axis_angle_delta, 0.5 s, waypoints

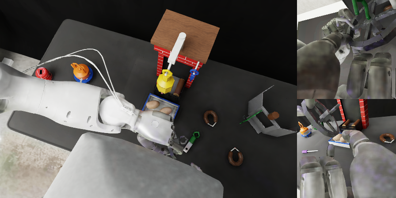R 241 -131 153, 84 48 25, 31 -81 50, 29, tips -46 -80 195, -45 -115 195, -22 -77 96, -3 -81 91, 17 -87 82. L 264 -66 212, -26 -50 -83, 37 -84 39, 9, tips -37 94 189, -37 109 190, -17 82 97, 2 84 90, 22 86 82. Camera 197 -12 875, 30 9 -95, 28 -96 0

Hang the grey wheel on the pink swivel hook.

right position: -0.9 -0.5 -0.7; rotation: 0.49 0.85 0.18 5.9; gripper: 2.8; middle: 0.0 0.0 0.0; little: 0.0 0.0 0.0
left position: -0.3 -2.2 0.6; rotation: -0.99 0.10 -0.10 4.0; gripper: 0.0; thumb: 0.0 0.0 0.0; index: 0.0 0.0 0.0
